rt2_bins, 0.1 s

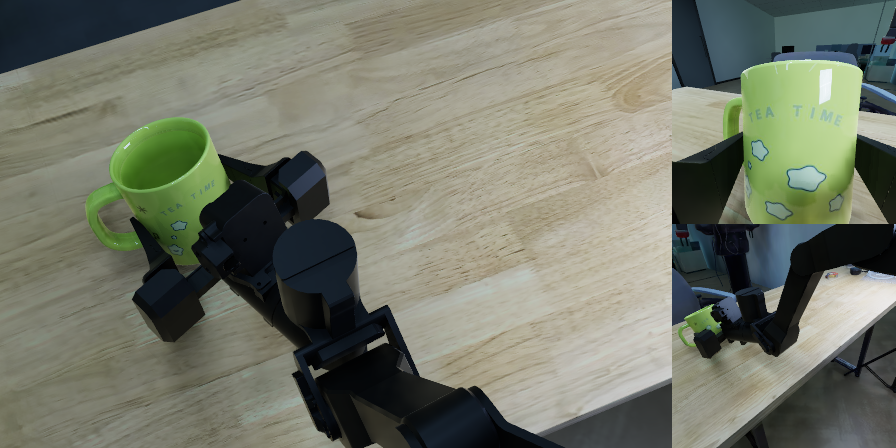R 657 114 52, 91 39 -11, 39 -92 -1, 83. Camera 273 132 721, 41 -17 -89, -38 -92 0

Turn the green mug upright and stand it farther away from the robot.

0 127 127 127 128 128 128 18
